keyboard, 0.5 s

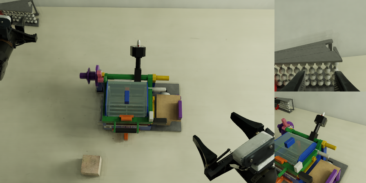R 193 578 178, -49 32 81, 85 0 52, 99. L -362 746 585, 4 27 96, 99 8 -7, 32. Camera 849, 3 91 42, 100 -4 0

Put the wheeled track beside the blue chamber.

L> a42 f26 w1 k1 q5 l2 x2
